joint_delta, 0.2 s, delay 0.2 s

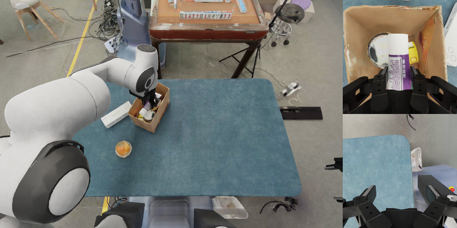R joints -14 -26 -28 -142 -14 115 13, 285 -536 300, -4 2 -100, -100 2 4, 85. L joints 7 31 -19 -99 14 115 140, 602 160 133, -21 9 -97, 39 92 0, 37. Camera 246 3 852, 40 4 -92, 9 -100 0

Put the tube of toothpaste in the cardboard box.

L499502499507500495500514
